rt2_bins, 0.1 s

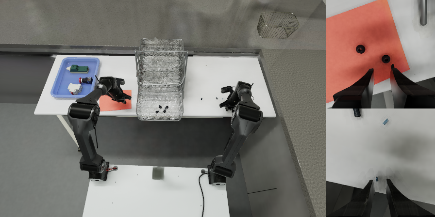R 370 -410 28, 0 1 -100, 30 -95 0, 17. L 391 233 50, 11 -11 -99, -24 -97 8, 27. Camera -161 -27 978, 48 1 -88, 3 -100 0

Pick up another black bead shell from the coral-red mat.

0 128 128 128 128 128 128 214 128 128 126 128 128 128 184
